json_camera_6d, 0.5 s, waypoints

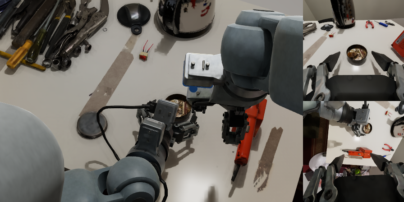R 141 33 889, 3 33 94, 9 -94 33, 81. L 54 13 1108, 29 -46 84, 94 28 -17, 92. Camera 952, 0 -56 -83
{"right": {"position": [0.141, 0.033, 0.889], "rotation": [-0.996, -0.075, 0.057, 0.090, -0.941, 0.326], "gripper": 0.081}, "left": {"position": [0.054, 0.013, 1.108], "rotation": [0.156, -0.844, -0.513, 0.944, 0.280, -0.173], "gripper": 0.092}}

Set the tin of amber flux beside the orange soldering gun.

{"right": {"position": [0.141, 0.033, 0.889], "rotation": [-0.996, -0.076, 0.056, 0.090, -0.941, 0.326], "gripper": 0.081}, "left": {"position": [0.012, 0.038, 1.024], "rotation": [0.148, -0.845, -0.514, 0.943, 0.277, -0.185], "gripper": 0.093}}
